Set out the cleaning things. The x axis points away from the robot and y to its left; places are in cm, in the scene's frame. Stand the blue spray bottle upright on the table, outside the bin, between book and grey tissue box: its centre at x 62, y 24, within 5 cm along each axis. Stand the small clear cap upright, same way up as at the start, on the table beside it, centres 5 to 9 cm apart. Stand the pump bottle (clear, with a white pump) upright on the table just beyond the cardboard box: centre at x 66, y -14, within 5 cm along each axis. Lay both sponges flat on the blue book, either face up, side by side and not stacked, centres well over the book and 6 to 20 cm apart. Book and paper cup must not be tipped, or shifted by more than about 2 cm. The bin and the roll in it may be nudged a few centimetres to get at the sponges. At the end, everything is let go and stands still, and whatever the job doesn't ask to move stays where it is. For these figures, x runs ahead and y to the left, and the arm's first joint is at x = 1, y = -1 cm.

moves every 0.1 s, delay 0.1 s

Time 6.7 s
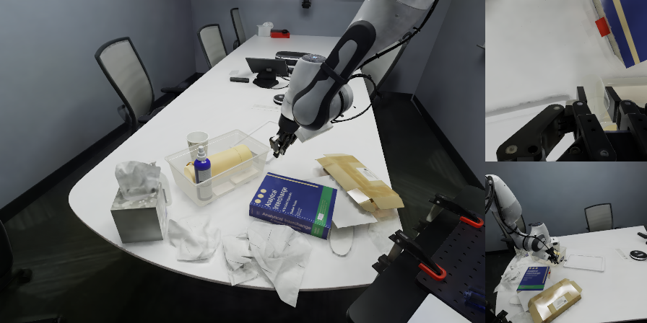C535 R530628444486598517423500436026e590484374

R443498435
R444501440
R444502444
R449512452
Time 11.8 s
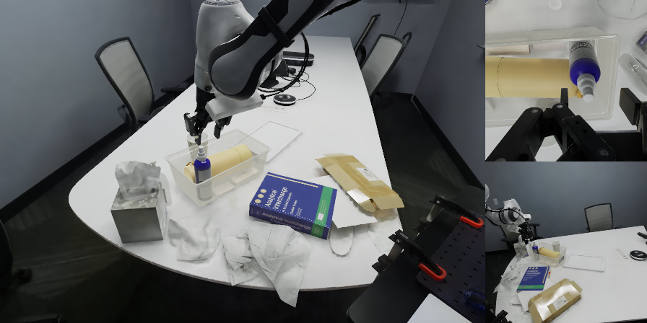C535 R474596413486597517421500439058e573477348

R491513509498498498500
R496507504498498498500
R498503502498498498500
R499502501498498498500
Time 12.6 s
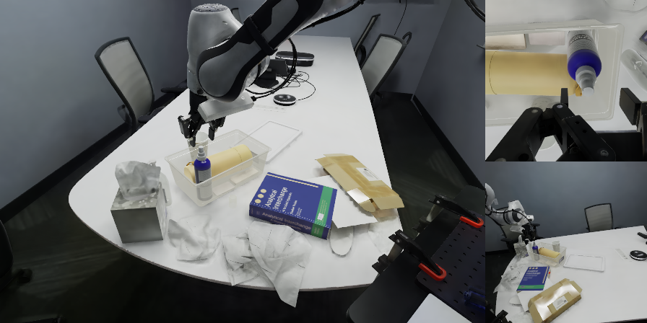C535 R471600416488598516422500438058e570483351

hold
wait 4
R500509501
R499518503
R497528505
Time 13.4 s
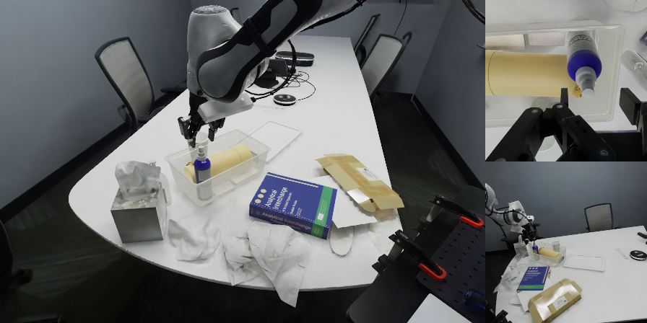C535 R471601416488598515422500437058e570485352

R495534507
R493535509
R491534510
R490523509502500503500
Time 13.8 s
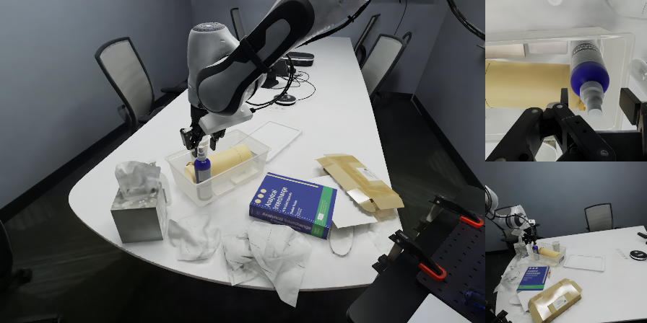C535 R471610417490598514422501438058e568490353

R491513508502500503500
R492504506502500503500
R493499505502500503500
R494498504501500503500
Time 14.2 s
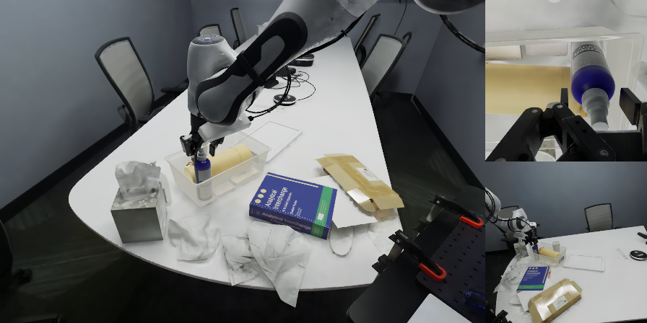C535 R470615418490598514422501438058e566494354

R495500504
R497501503501500502460
R498502502501500501460
R499502500500499501460
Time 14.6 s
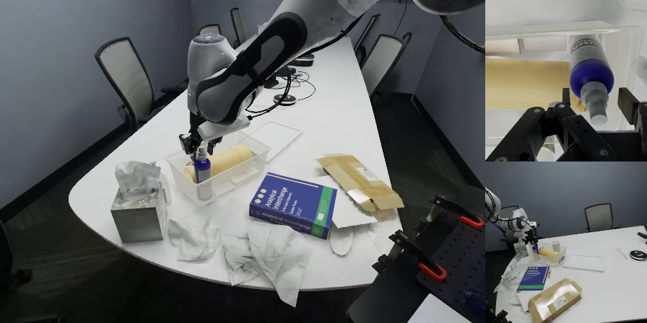C535 R469614419488598515422500438050e566495355

R500501500500499500460
R500500500500500500465
R501499500500500500472
R501499500500500500472
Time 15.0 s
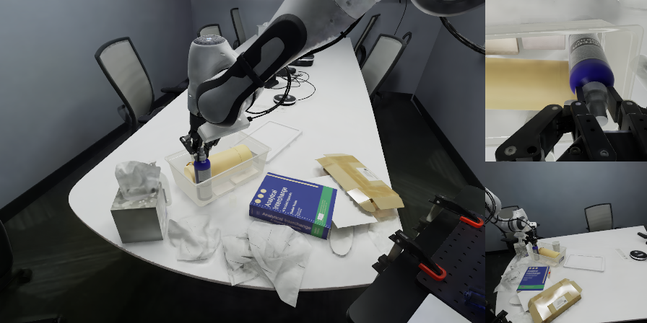C535 R469615419487598516422500437029e566495355

R501499500500500500472
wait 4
R501484499
R501469499
R501448499
R503430497
R507420494
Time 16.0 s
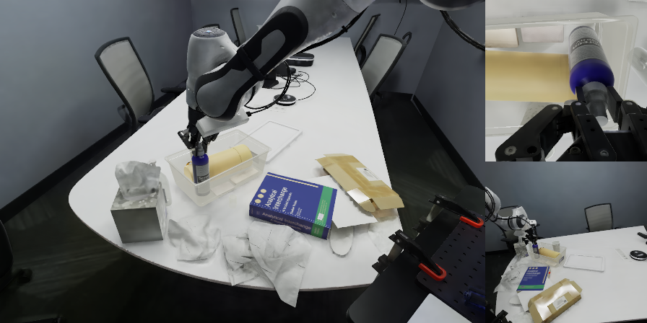C535 R467609420485598517422499437029e567492354

R511417492
R520423481499500497490
R528432472498500497490
R544457451499500497490
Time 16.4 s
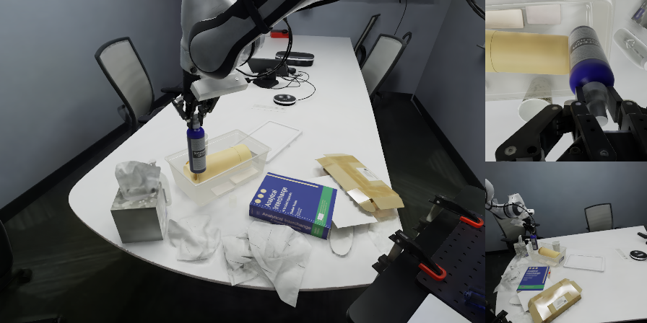C535 R466586420484597517422498437029e572481351

R558479434499500497490
R564503427500500497490
R565518427
R556532443
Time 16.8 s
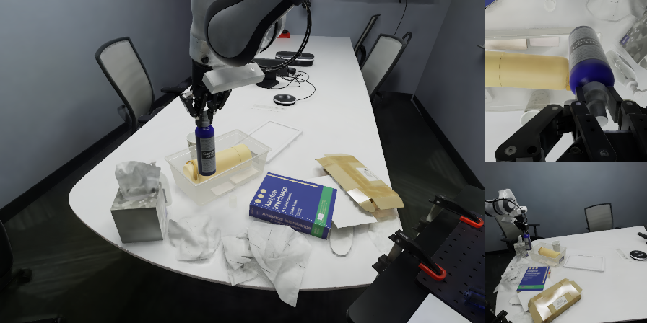C535 R476581405486598515423499436029e579468345

R545541459
R533548477502503500490
R522552489502503500490
R513549496502503500490
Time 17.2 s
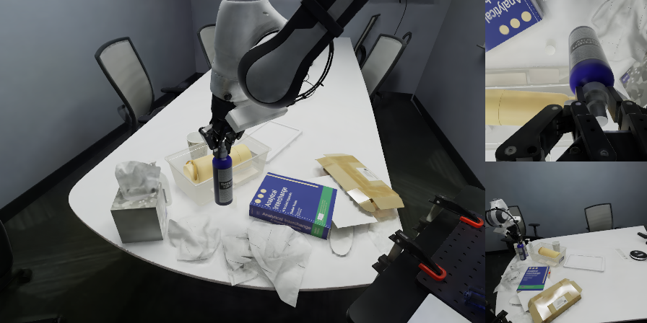C535 R487596392487598514424499436029e581464342

R507545499502502500490
R503534500502502500490
R501524501503502500490
R499517502503502501490
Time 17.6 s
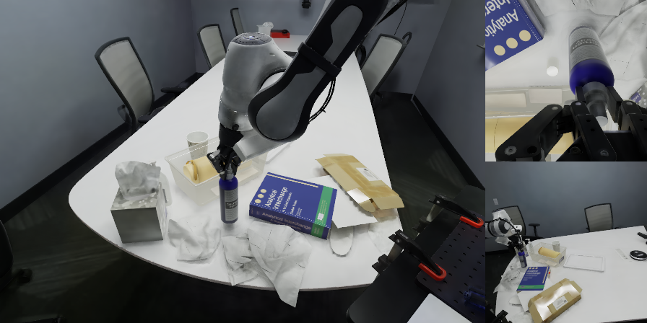C535 R491610390487598514423499436029e576470344

R498514503503502501490
R497508504503502500490
R497503505503502500490
R497499505503502500490
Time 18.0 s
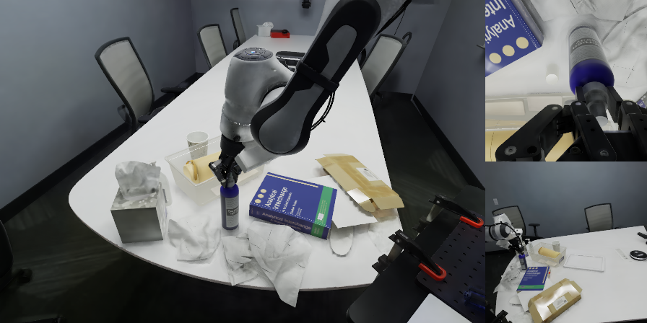C535 R491615390487598514423499436029e574473344

R497498505502502500490
R498498504502502500490
R498498504502502500490
R498498504
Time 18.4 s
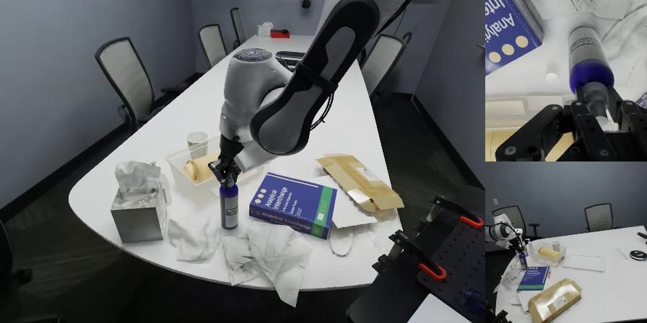C535 R491615390487598514423499436028e574473344

R498498502
hold
hold
hold
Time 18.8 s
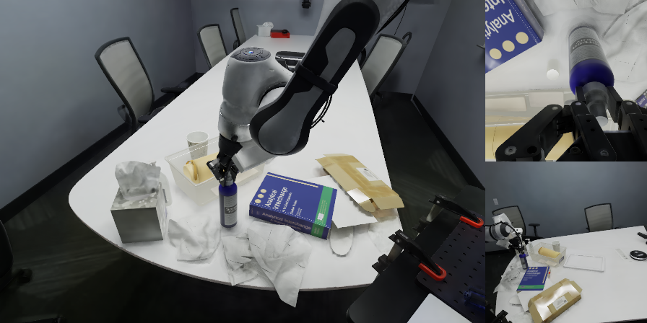C535 R490615391487598516422500437028e573473343

hold
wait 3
R501500500500500500530
R501500500500500500530
R501500500500500500529
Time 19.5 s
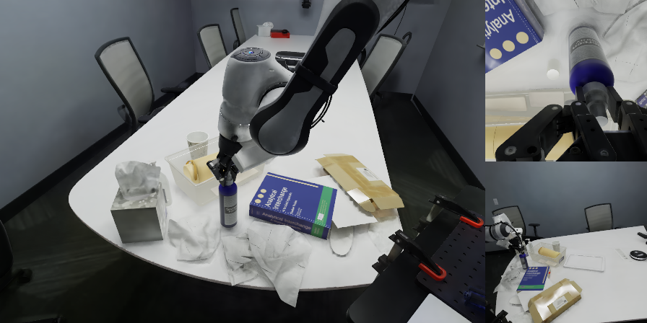C535 R490615391487598516422500437033e573473343

R502501499500500500521
R502501499500500500513
R502501499
R502501499
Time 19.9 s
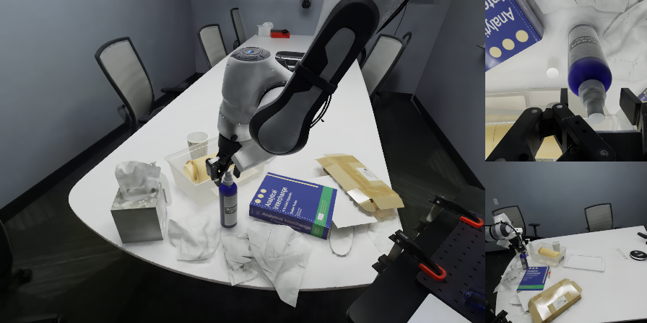C535 R490614391486598516422500437058e573473343

R502501499
R502501498
R502501498
R502501498
R501501499
hold
R502486497
